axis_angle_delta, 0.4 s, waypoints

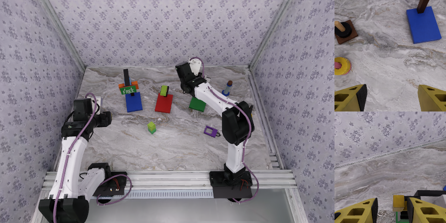R 503 -146 205, 81 -31 -49, -34 -94 3, 29. L 250 312 199, 64 1 -77, 2 -100 0, 53. Camera -169 -1 957, 50 0 -86, 0 -100 -1

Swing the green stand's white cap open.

right position: -3.3 -1.0 1.8; rotation: -0.48 0.47 -0.74 2.2; gripper: 3.0
left position: 0.0 0.0 0.0; rotation: 0.06 0.19 -0.98 0.1; gripper: 5.4
